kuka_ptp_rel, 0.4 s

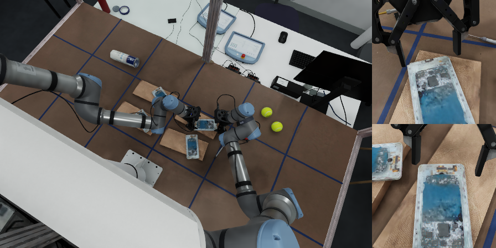R joints 52 -62 71 -55 146 -61, 543 -298 51, -19 37 -91, 89 46 0, 87. L joints -27 -156 -44 -149 -108 -6, 500 -194 57, 14 -55 -82, -97 -23 -1, 87. Camera 143 -292 1247, 25 13 -96, 48 -88 0

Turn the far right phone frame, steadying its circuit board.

R: GRIP(87.6)
L: PTP_REL {A1 0.11, A2 0.24, A3 -0.36, A4 -0.05, A5 0.48, A6 0.04}
L: GRIP(87.6)
